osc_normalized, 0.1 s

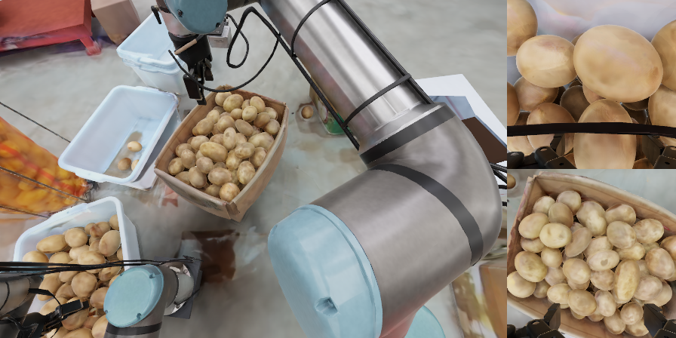R 506 210 527, 0 1 -100, -100 0 0, 88. L -110 600 169, 14 -14 -98, -63 75 -20, 83. Camera 82 17 933, 44 8 -90, 11 -99 -4

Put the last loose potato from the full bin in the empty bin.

[-0.002, 0.000, 0.005, 0.000, 0.000, 0.000, -1.00, 0.000, -0.003, -0.001, -0.004, 0.000, 0.000, 0.03]
